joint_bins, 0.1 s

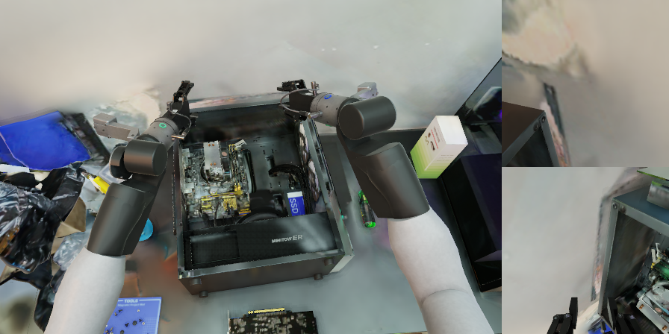R joints 49 17 -25 -80 133 -8 -65, 658 -76 286, 70 44 -57, -61 -5 -79, 33. L joints -42 21 27 -81 -127 -8 43, 689 139 254, 87 -29 -40, 41 -3 91, 70. Camera 138 32 878, 50 -3 -86, -6 -100 0

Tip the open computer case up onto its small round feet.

128 128 128 128 128 128 128 115 127 128 129 128 126 127 130 255
